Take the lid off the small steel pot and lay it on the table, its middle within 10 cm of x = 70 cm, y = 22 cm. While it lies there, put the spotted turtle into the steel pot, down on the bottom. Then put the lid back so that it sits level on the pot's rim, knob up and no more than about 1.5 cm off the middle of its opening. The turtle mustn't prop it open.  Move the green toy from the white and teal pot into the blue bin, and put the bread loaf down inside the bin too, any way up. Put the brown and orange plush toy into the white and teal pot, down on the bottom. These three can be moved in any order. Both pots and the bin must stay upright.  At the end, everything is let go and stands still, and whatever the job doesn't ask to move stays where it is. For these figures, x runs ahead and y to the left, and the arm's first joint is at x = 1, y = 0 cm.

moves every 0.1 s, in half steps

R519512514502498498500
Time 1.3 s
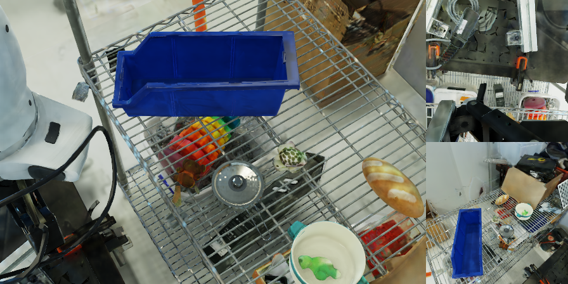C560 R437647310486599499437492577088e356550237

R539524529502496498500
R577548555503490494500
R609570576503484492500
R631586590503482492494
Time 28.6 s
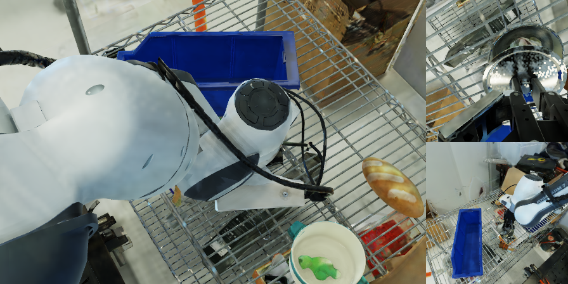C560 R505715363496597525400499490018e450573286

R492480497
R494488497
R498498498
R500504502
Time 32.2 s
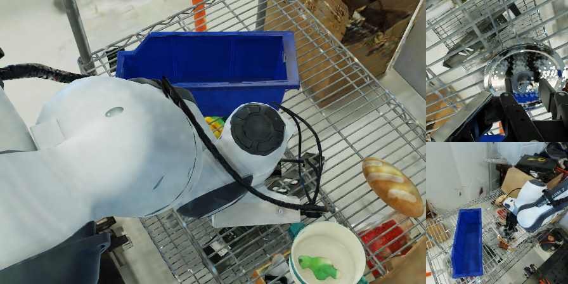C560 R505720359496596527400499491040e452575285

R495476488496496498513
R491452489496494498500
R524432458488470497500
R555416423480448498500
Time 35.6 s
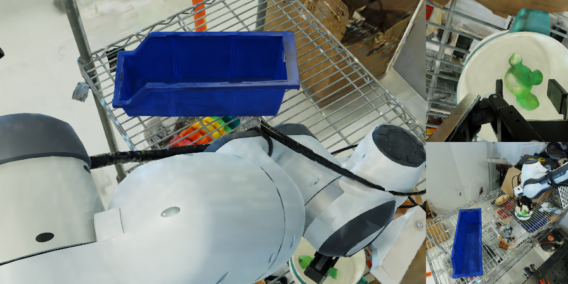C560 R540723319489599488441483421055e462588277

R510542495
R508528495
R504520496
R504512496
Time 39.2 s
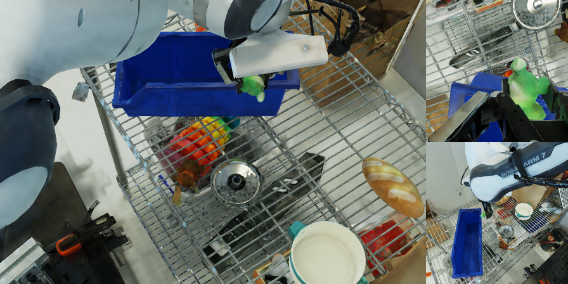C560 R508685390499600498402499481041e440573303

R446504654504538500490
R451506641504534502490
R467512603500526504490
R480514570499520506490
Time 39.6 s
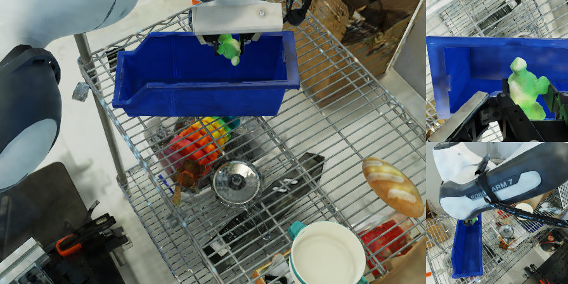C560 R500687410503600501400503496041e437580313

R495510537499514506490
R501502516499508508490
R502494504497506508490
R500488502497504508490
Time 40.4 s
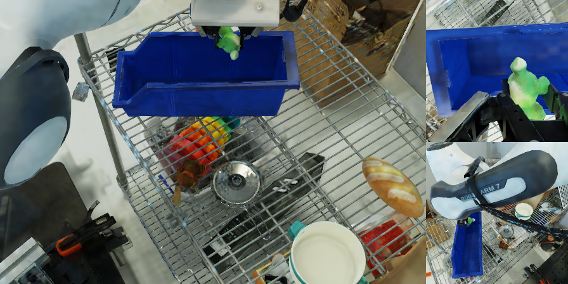C560 R501687413501600500400501502041e438585316

R494500501
R496504500
R498504500
hold
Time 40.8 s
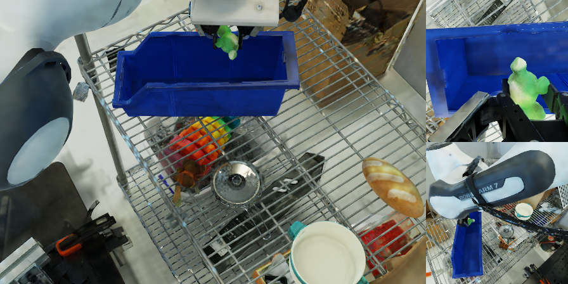C560 R500688413499600500400499502041e438585317

hold
hold
R500496498
hold
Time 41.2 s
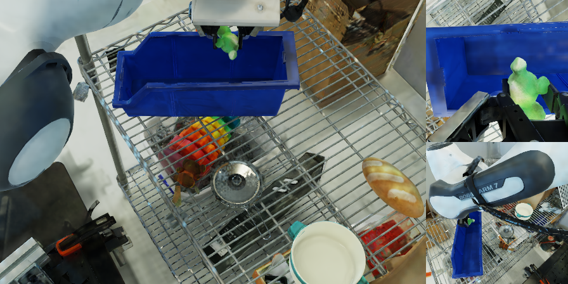C560 R500688414499600500400499501041e438586317

hold
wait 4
R502520502
R505540506
R505578508500498498490
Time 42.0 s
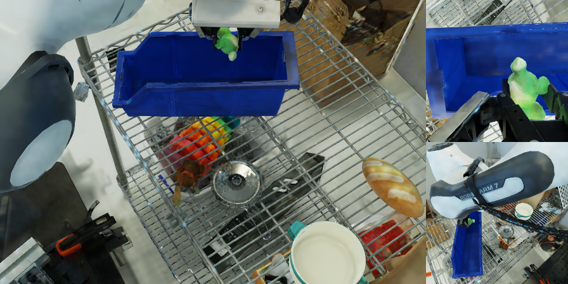C560 R500689413499600500400499501041e438586316

R507610511
R511626515
R516630517501498494490
R520616516501498494490
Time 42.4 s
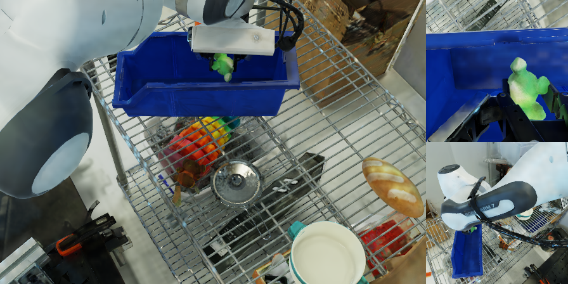C560 R498704413496600500400496501041e440593319

R522602518501496492490
R522586520501496490490
R522574520501498490490
R522562518501498488490
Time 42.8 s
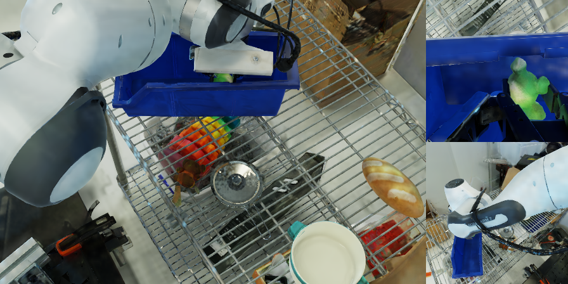C560 R498717413494600500400494500041e442602321

R522554516501498488490
R519540512501498488490
R515532507501498488490
R515520507499498488490
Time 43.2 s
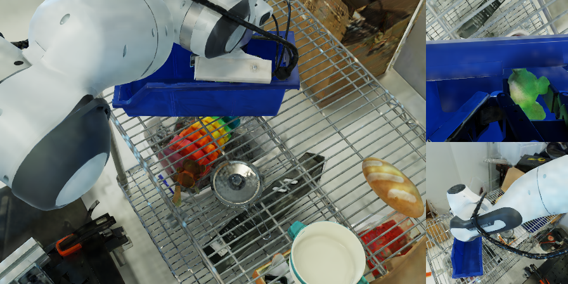C560 R498723413495600501400495501041e442606322

R515514507499496490490
R515510507499496490516
R515508507499498490516
R515508507499498490516
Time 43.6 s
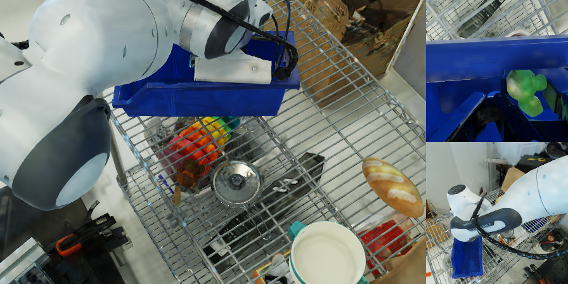C560 R498723413495600501400495500046e442607322

R515508507499498490511
R510484503499498490500
R504458498499500492500
R502402496
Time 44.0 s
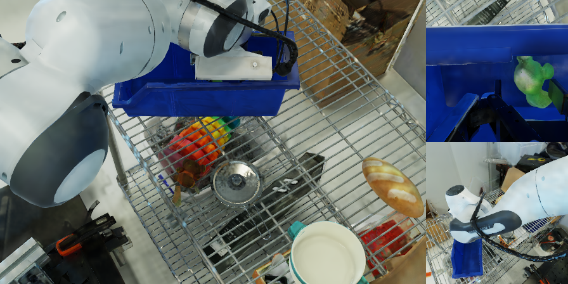C560 R500722415499600501400499498057e441605322

R499352492
R492316475498510500500
R478302456494518503500
R451344402495544507508
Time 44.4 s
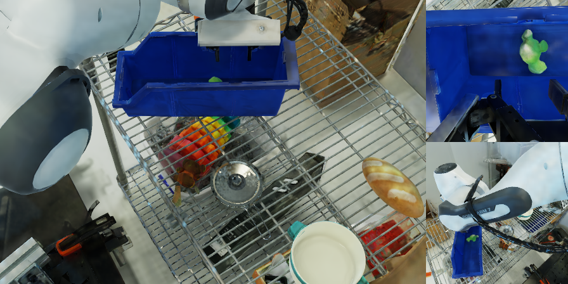C560 R503699417503600503400503502058e439593319

R428392354495566509508
R412446307495582511513
R406478286497588508506
R399510278497592506512
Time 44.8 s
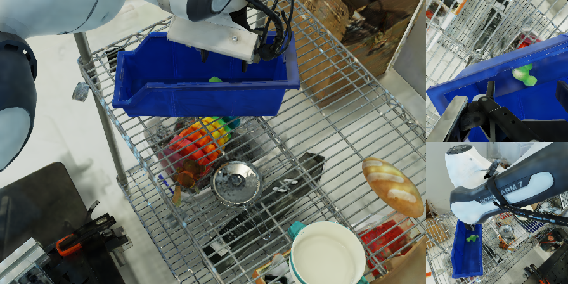C560 R498689399502600501407501537072e434573310

R391534277497594506507
R398574308498594504507
R411604341500594504500
R432624392502588502500
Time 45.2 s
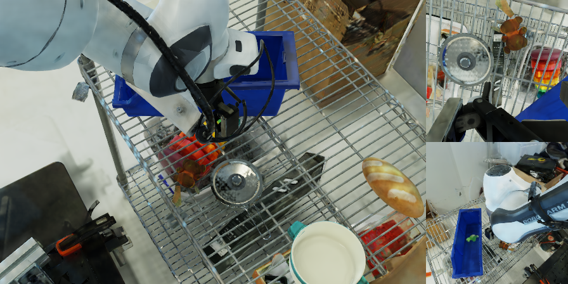C560 R488701373501600499432501573079e429563303

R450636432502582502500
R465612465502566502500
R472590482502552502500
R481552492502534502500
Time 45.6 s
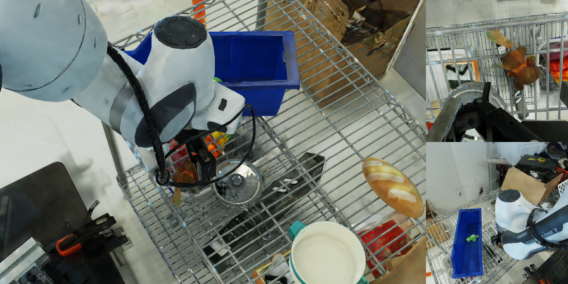C560 R484717367501600500454501589079e430567307

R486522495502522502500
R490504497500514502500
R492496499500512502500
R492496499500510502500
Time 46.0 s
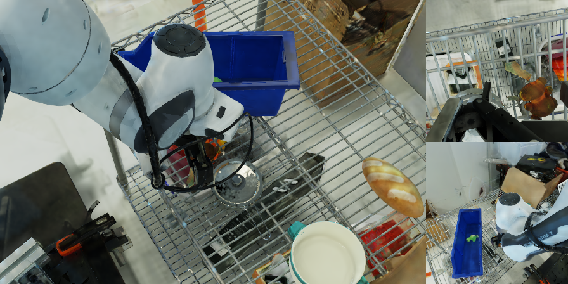C560 R483720367501600500460500592079e431569309

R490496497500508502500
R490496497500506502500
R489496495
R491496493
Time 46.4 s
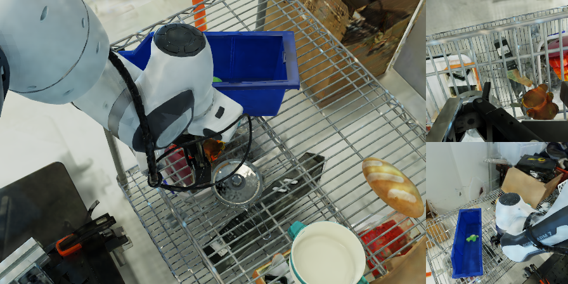C560 R483720367500600501463499593079e431569309

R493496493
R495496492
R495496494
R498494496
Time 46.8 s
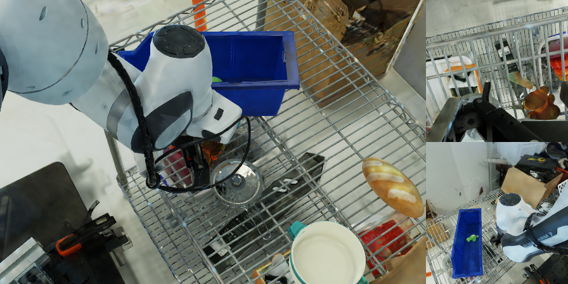C560 R482720366500600500463500593079e431569309

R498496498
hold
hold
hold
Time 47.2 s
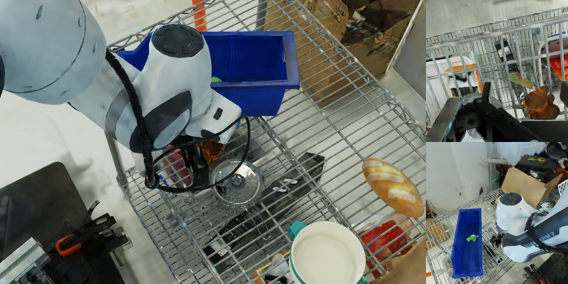C560 R482719366500600500463500593079e430568308

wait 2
R505502508500484500500
R509502513500470500500
R518502526500438500500
R528502540500412500500
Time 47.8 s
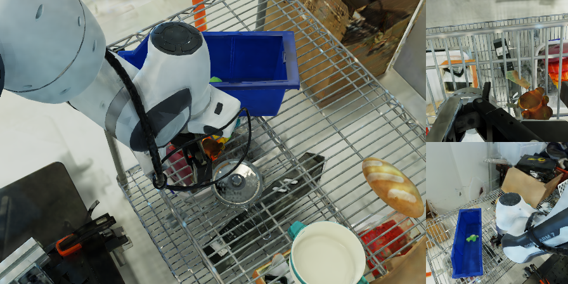C560 R482719368500600501449500586079e431569308

R536504547500396500500
R543510548498388502500
R544516546498390502500
R544520546498396502500
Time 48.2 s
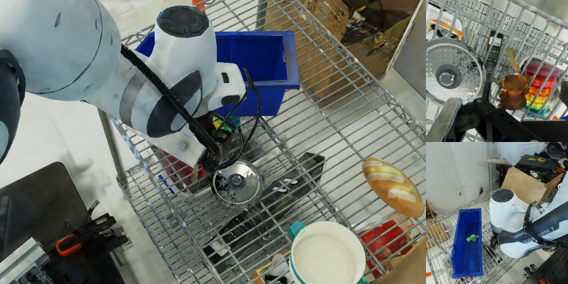C560 R485717374501600500412500548079e434570307

R538520539500418502500
R533520531500438502500
R526518522500460502500
R519516514498476502500
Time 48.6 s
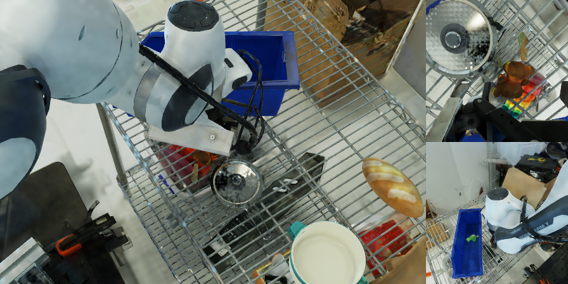C560 R488718377500600501403500523079e438573306

R517514510498486502500
R515512509500490500500
R515512509500492500500
R515512507500492500500
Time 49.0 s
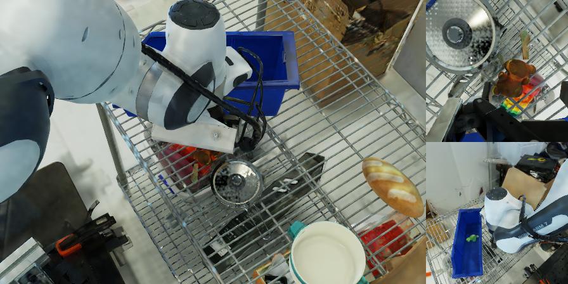C560 R488718378500600500402500519079e439574306

R513512507
R511510505
R506506503
hold
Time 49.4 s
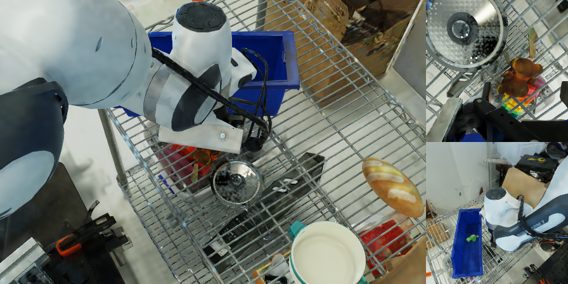C560 R490720378500600500401500517079e440576306

hold
R496496500
R498496498
R498496496
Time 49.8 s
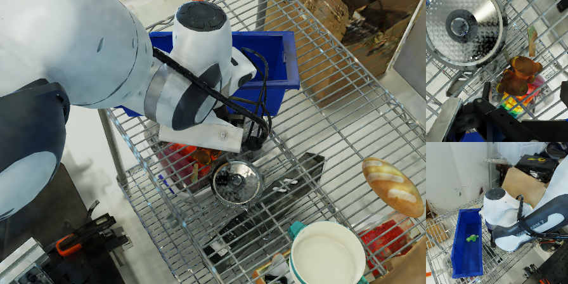C560 R490720379500600501401500516079e441576306

R500496496
R500496496
R500496496
R500496496
R500496496
R502510500500492500500
R507524505500484500500
R509540505500482500500
R509554507500484500500
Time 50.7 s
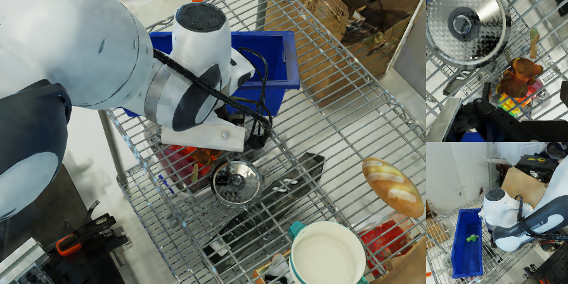C560 R490721378500600500401500510079e441577307

R511558509500490500500
R511558511
R511546509
R509536509
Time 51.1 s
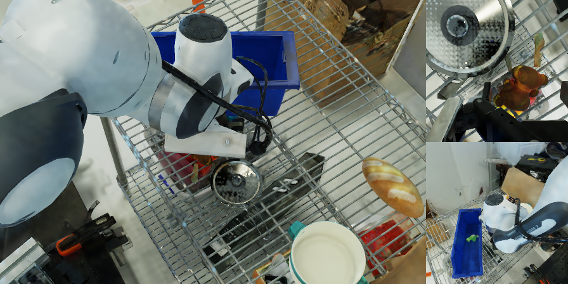C560 R489727378499600498400499508079e443581308

R509526509
R509518511506498497500
R509516513506498497460
R509514515506498497460
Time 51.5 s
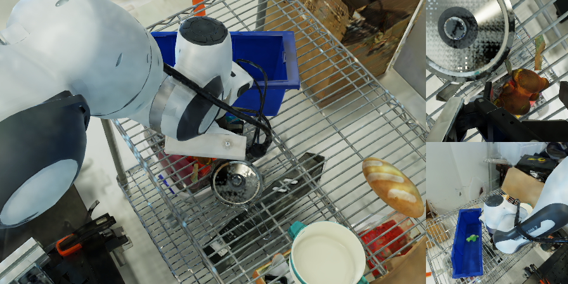C560 R489728377498600498400498507072e443582308

R509514513506500497460
R509514513506500497460
R509514511506500497460
R507512507504500498460
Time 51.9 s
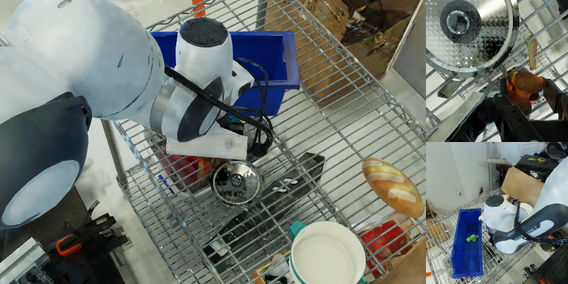C560 R490729378499600499400499507046e443583309

R502512504502500500460
R500512502500500500460
R498510500500500500460
R498510500
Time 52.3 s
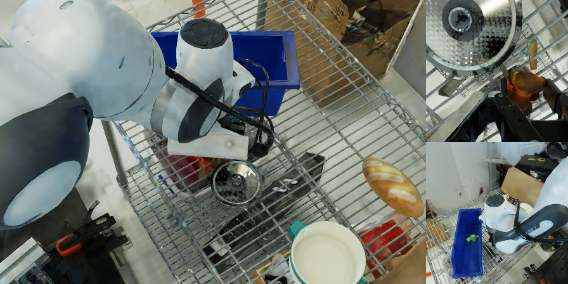C560 R491729379500600501400500507045e444582308

R498510500
R498510500
R498510500
R496486496
R491464493
R501416484500514500490
R510370475500530500490
R543358440498552502490
R565362402496568504490
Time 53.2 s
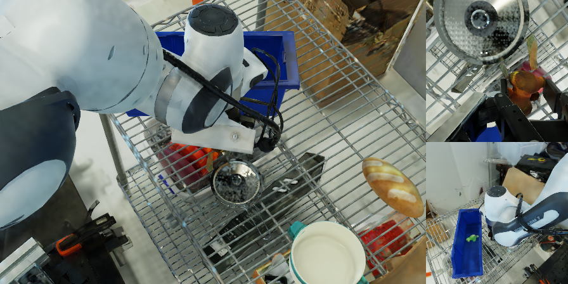C560 R497718378502600503402501520045e442578305

R585396370494578505490
R591432355495582507490
R589462353497582506490
R586476360497584508490
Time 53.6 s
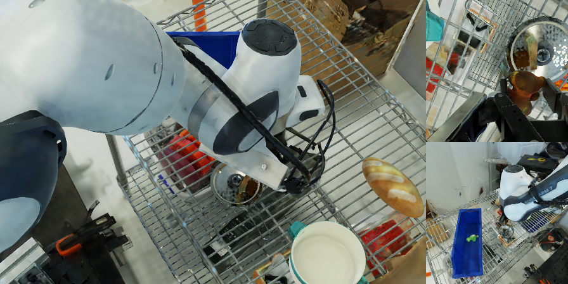C560 R516710358503600501416502554045e443572298

R586478368499584508490
R589478377499584508490
R596478383501584508490
R600484386501584508490
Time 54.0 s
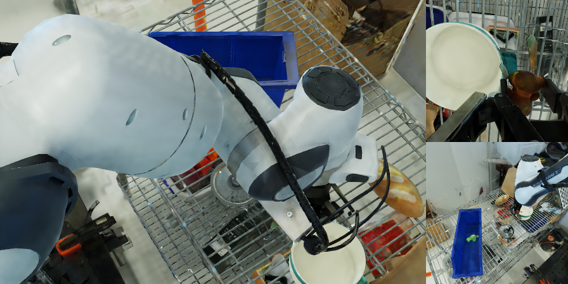C560 R533709337503600500443502582045e447573293

R591494401501578508490
R584500412501572508490
R557508445501556508490
R535512469503544508490
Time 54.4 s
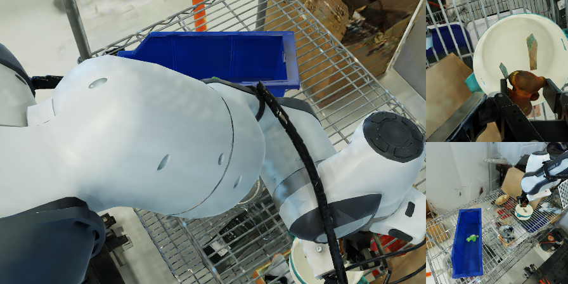C560 R546710323503600499469502595045e452578289

R511506493503530508490
R497498506503520508490
R489490511503514508490
R485484509503510508490
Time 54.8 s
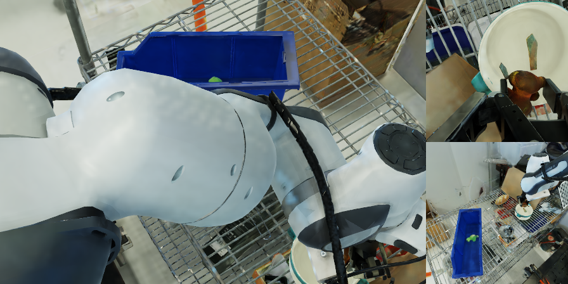C560 R549713321504600499477501597045e454581290

R485482509503510508490
R483482508503510508490
R485482507501508508490
R486484505501504506490
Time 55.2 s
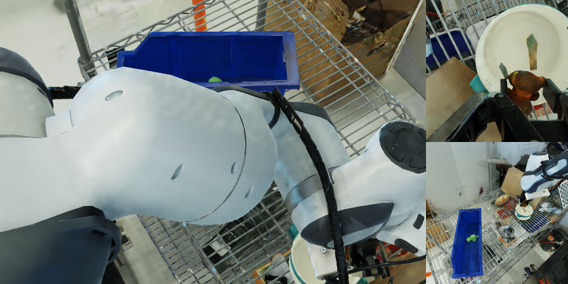C560 R549712321501600500480500598045e454581290

R488488505
R492490503
R494494499
R496498496
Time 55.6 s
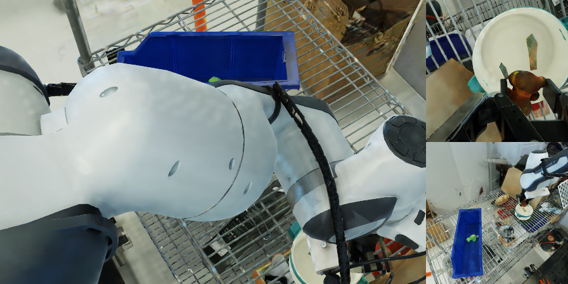C560 R548710322500600500481500598045e454580289

R496500496
R496502496
R496502496
R498500496
hold
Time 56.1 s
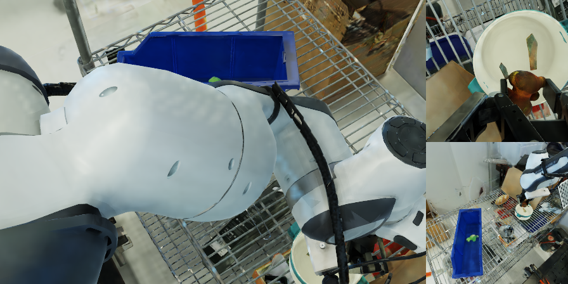C560 R547711322499600500481500598045e454580289

hold
hold
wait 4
R498522502
R494542505
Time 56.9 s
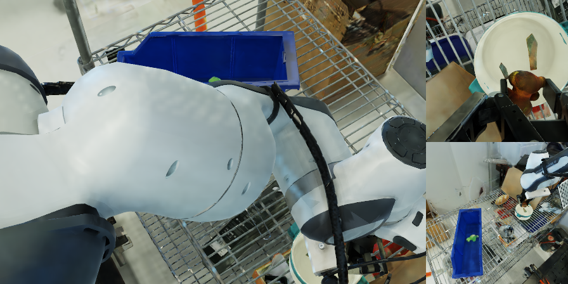C560 R546711322499600500481500598045e454580289

R493562507
R493578509
R499580510
R503576512
